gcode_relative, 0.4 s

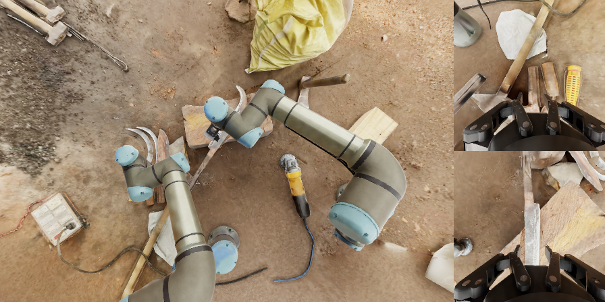R 507 150 149, 0 -9 -100, 83 56 -5, 61. L 375 534 55, -34 4 -94, 32 94 -8, 54. Camera 312 210 1115, 9 -3 -100, -32 -95 0

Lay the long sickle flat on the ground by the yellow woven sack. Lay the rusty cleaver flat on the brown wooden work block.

T1 G91 G1 X-0.1 Y0.4 Z-26.7 A0.0 B0.0 C0.0 S60.4
T2 G91 G1 X-3.2 Y1.7 Z-36.2 A-0.1 B0.5 C0.2 S53.4
